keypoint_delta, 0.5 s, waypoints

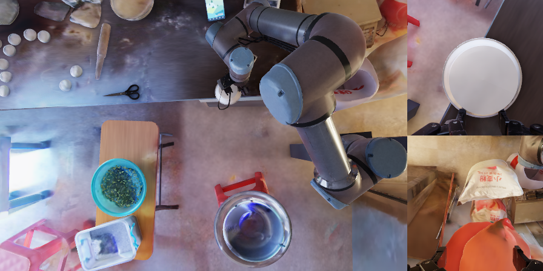R 1057 403 269, -5 88 47, -100 -1 -8, 87. L 33 1062 266, 0 100 0, -48 0 88, 45. Camera 1092, -11 99 4, 99 11 0

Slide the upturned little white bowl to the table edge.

R500500500504500500495500500 L494501497501499496497500504
